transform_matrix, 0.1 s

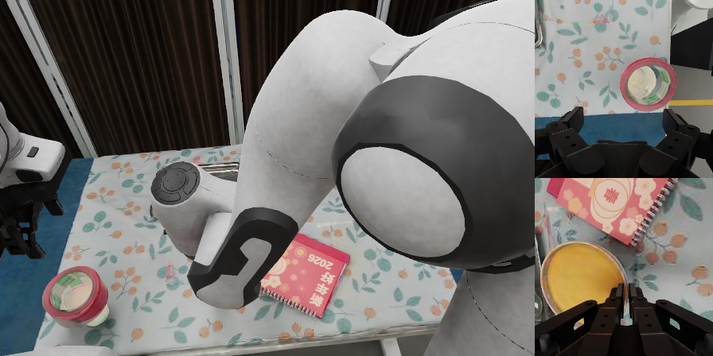R 327 85 100, 24 0 -97, -97 -4 -24, 6. L 305 346 250, 0 0 -100, -100 1 0, 85. Camera -125 -39 804, 70 0 -72, -3 -100 -3
right matrix: 0.041 -0.971 0.237 0.327 -0.999 -0.042 0.003 0.085 0.007 -0.237 -0.972 0.100; gripper: 0.006
left matrix: -0.015 -1.000 0.000 0.305 -1.000 0.015 0.002 0.346 -0.002 0.000 -1.000 0.250; gripper: 0.085

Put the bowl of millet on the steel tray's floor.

right matrix: 0.041 -0.970 0.240 0.329 -0.999 -0.040 0.008 0.088 0.002 -0.240 -0.971 0.101; gripper: 0.000
left matrix: -0.015 -1.000 0.002 0.305 -1.000 0.015 0.002 0.346 -0.002 -0.002 -1.000 0.250
